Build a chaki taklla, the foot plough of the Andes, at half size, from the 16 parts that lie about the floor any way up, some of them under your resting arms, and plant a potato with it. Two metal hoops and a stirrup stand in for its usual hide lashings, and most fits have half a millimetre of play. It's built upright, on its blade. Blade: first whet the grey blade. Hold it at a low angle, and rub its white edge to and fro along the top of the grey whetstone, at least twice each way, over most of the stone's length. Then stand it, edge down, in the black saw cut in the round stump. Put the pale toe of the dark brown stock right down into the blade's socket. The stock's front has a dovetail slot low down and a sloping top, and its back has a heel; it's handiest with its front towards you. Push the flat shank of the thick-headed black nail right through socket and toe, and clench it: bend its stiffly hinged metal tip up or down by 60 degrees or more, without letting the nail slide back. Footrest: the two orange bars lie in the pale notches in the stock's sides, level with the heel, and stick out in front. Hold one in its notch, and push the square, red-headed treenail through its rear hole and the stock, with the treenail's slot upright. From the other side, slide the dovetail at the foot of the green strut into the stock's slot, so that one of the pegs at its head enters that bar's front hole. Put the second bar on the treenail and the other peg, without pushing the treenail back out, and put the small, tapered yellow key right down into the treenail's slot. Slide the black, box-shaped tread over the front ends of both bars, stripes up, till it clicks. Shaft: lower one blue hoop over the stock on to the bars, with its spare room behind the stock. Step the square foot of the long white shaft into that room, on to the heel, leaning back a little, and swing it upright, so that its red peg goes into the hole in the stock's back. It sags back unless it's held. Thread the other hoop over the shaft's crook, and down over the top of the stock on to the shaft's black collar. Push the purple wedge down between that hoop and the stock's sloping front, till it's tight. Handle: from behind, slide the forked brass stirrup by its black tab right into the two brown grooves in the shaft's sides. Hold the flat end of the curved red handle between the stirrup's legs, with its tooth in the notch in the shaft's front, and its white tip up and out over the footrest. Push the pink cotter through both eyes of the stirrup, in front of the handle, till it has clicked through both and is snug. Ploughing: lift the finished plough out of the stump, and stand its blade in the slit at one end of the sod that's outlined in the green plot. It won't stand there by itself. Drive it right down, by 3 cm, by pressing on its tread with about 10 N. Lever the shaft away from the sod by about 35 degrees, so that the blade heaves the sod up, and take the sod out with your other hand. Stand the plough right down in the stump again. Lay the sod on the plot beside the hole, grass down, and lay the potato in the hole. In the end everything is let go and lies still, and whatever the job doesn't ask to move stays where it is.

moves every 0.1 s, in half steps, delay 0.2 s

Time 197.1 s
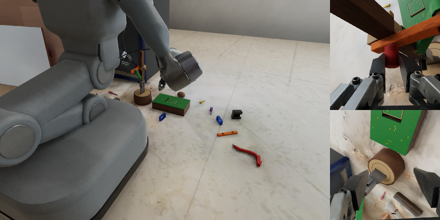C534 R493641519480581555485553417062e513560389 L456623565582557507461564433017e332515561

R560522467491500482500
R570526460490500478500
R548518475493500486500
R545516474494500487500
